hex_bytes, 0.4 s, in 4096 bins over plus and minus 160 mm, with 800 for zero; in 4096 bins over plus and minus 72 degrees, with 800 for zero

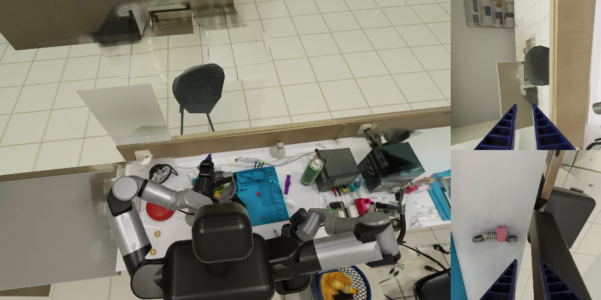R 242 1263 222, -15 99 -5, 33 0 -94, 28. L -88 972 533, 14 31 94, 3 95 -32, 21. Camera 1323, -2 86 51, 100 2 0

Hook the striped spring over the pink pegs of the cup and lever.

80C7D47FB7FB805757B989367DD84B88A83F84BCE2
